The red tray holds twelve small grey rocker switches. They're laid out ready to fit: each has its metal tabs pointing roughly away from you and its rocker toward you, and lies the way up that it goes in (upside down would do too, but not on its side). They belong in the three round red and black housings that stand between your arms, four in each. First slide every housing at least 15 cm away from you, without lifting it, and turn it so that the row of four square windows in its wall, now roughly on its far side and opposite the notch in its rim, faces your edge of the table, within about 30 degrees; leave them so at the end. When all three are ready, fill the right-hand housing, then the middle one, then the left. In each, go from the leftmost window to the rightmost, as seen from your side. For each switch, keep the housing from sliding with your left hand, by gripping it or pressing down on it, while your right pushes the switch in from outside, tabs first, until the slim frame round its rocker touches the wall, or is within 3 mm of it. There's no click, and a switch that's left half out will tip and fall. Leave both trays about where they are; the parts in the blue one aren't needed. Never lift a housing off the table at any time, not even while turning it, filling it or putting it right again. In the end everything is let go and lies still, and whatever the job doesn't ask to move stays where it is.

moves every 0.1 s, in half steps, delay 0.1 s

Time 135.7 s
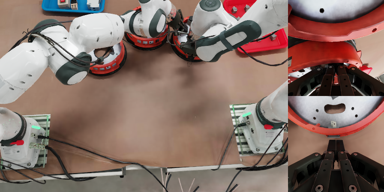C570 R556758392500600500596500470000e615604338 L553760435554583516506477597000e435666348

R498500523 L451590464488504516500
R498502523 L451590464488504516500
R497502521 L451590464488504516500
R498502519 L451590464488504516500
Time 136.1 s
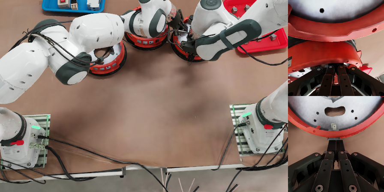C570 R556757394500600500596500470000e616604338 L553760435554583516506477597000e435666348

R499504517 L451590464488504516500
R498504514 L451590464488504516500
R498504514 L451590464488504516500
R498506510 L451590464488504516500
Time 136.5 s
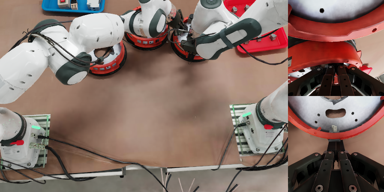C570 R556757395500600500596500471000e616604338 L553760435554583516506477597000e435666348

R497508505 L451590464488504516500
R496510505 L451590464488504516500
R496508505 L451590464488504516500
R496508505 L451590464488504516500
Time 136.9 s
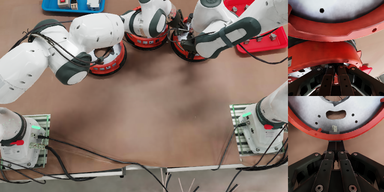C570 R556757395500600500596499472000e615604339 L553760435554583516506477597000e435666348

R498504504 L451590464488504516500
R500502504 L451590464488504516500
R500502504 L451590464488504516500
R500502504 L451590464488504516500
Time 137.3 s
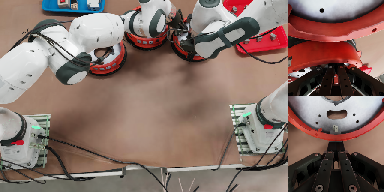C570 R556757395501600499596499472000e615604339 L553760435554583516506477597000e435666348

R496500494 L451590464488504516500
R493498481 L451590464488504516500
R491476476502502501514 L451590464488504516500
R491454472502502501509 L451590464488504516500
R492412470502504501527 L451590464488504516500
R496372467502504501515 L451590464488504516500
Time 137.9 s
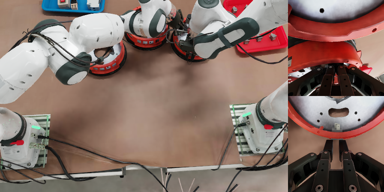C570 R554756394501600499596499473010e617604337 L553760435554583516506477597000e435666348

R498362466501504503528 L451590464488504516500
R499366464503506504515 L451590464488504516500
R500406462502506505510 L451590464488504516500
R502446463500504504500 L451590464488504516500
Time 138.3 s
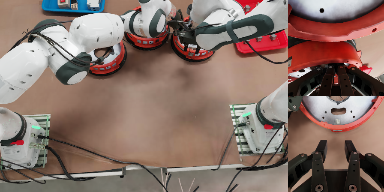C570 R554738394502600501596499473038e624602329 L553760435554583516506477597000e435666348

R501476465498504504500 L451590464488504516500
R501492465 L451590464488504516500
R500496467 L451590464488504516500
R500496467 L451590464488504516500
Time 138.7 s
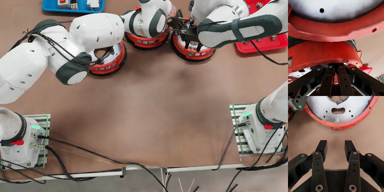C570 R554736393501600500596499473038e627601325 L553760435554583516506477597000e435666348

R502494472 L451590464488504516500
R502490481 L451590464488504516500
R504488491 L451590464488504516500
R505490498 L451590464488504516500
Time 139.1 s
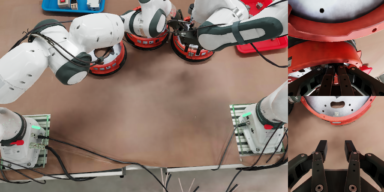C570 R553736389500600499596499472038e628601324 L553760435554583516506477597000e435666348

R504494500 L451590464488504516500
L451590464488504516500
L451590464488504516500
R497504501 L451590464488504516500
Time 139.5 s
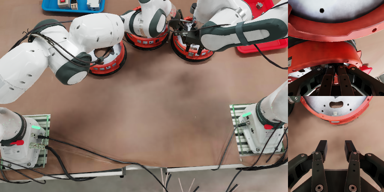C570 R554735389500600500596500472038e629601322 L553760435554583516506477597000e435666348

R496504503 L451590464488504516500
R496504503 L451590464488504516500
R496504503 L451590464488504516500
R496504503 L451590464488504516500
R496504503 L451590464488504516500
R496504503 L451590464488504516500
R496504503 L451590464488504516500
R496504503 L451590464488504516500
R496504503 L451590464488504516500
R496504503 L451590464488504516500
R496502503 L451590464488504516500
R496500505 L451590464488504516500
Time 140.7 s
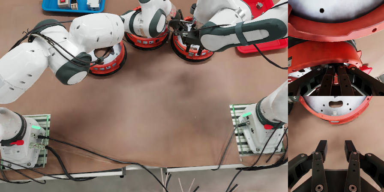C570 R554735389500600500596500472038e629601323 L553760435554583516506477597000e435666348

R496498505 L451590464488504516500
R496498503 L451590464488504516500
L451590464488504516500
L451590464488504516500
